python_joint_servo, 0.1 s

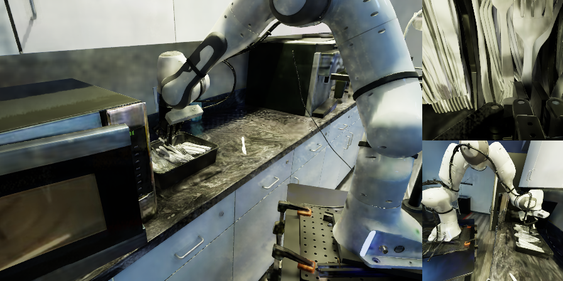R joints -17 29 -1 -107 -9 148 20, 657 -220 98, 17 -13 -98, 53 85 -3, 11. Camera 233 617 509, 26 -88 -40, -96 -28 -1
arm.servo_j([-0.296, 0.500, -0.016, -1.868, -0.156, 2.576, 0.346])
arm.gripper.move(0.011)

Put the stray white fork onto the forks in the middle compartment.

arm.servo_j([-0.379, 0.527, 0.043, -1.823, -0.096, 2.521, 0.174])
arm.gripper.move(0.000)
